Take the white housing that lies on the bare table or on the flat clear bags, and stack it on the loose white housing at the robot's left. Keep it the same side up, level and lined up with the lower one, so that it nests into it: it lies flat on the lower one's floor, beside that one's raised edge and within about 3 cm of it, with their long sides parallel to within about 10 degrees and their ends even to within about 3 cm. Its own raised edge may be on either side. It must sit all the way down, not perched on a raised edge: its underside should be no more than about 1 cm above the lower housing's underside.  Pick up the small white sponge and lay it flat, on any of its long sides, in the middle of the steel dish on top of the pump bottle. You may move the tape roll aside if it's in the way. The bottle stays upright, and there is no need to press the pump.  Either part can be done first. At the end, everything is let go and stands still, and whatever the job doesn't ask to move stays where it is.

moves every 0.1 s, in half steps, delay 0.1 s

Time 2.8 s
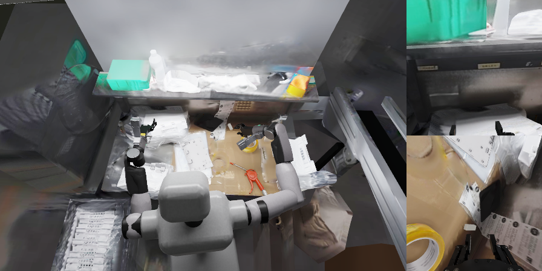C561 R539801426445572542448431551033e591766322 L414770428504527596600503496071e416795296

R498520516508476473500
R497518520507476475500
R493518521509474476500
R493518521509474476500
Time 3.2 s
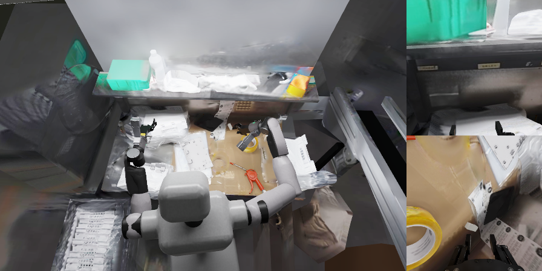C561 R539806429453580537427441535033e589764329 L414770428504527596600503496071e416795296

R490518522509474476500e485482537
R490518522509474476500e485478537
R496516522508474473500
R493514525507474475500
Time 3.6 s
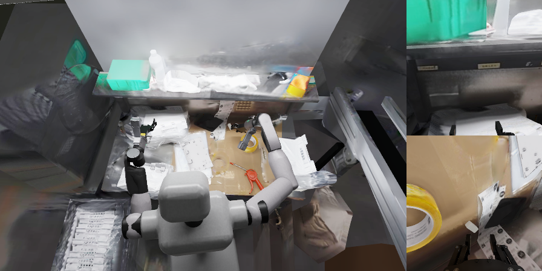C561 R538811433463586534412456515033e585761336 L414770428504527596600503496071e416795296

R491514526506474477500
R491514524506474477500e481474536
R491514526506472477500e489460536
R501512528507472475500
